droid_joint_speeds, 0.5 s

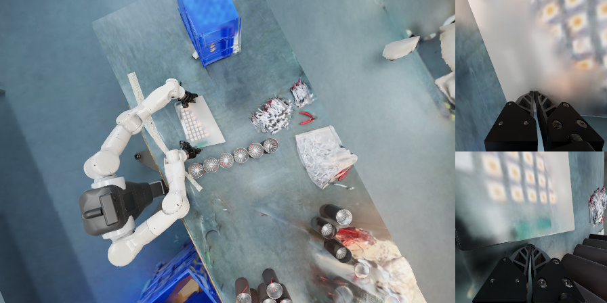R joints -6 -109 -41 -73 102 44 -42, 414 163 19, 59 8 -81, 81 -12 58, 0. L joints 55 -41 -74 -46 45 -38 -61, 486 519 22, 33 -12 -94, -91 23 -35, 0. Camera 573 30 1333, 2 5 -100, 95 -32 0

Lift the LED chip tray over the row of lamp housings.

[0.00, -0.03, 0.00, 0.04, 0.01, 0.01, 0.01, 1.00, -0.02, -0.02, 0.01, 0.01, -0.04, -0.02, -0.06, 1.00]
